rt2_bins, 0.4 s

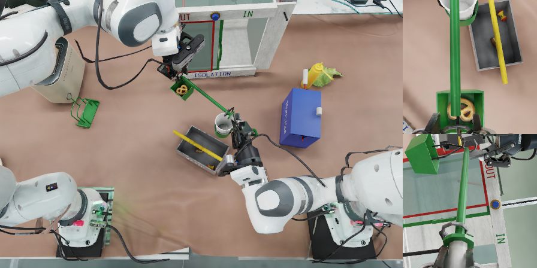R 258 -73 309, 98 20 -5, 8 -17 98, 18. L 409 112 336, -11 -13 -99, -76 65 0, 32. Camera -50 34 1037, 33 1 -94, -1 -100 -1

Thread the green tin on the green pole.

0 128 128 128 128 128 128 254 127 126 124 128 128 128 254
